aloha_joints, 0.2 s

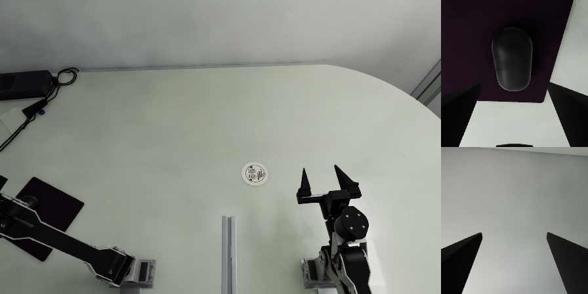R joints 5 2 1 0 1 -3, 241 -271 215, 100 7 -2, -7 100 -6, 88. L joints 69 134 114 -68 12 89, 205 700 70, 20 -6 -98, 36 93 2, 88. Camera -106 8 897, 53 1 -85, -1 -100 -1
[1.199, 2.331, 1.981, -1.193, 0.206, 1.561, 1.00, 0.093, 0.028, 0.021, 0.001, 0.026, -0.055, 1.00]

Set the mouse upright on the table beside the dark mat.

[1.199, 2.345, 1.947, -1.154, 0.208, 1.557, 1.00, 0.093, 0.028, 0.021, 0.001, 0.026, -0.055, 1.00]
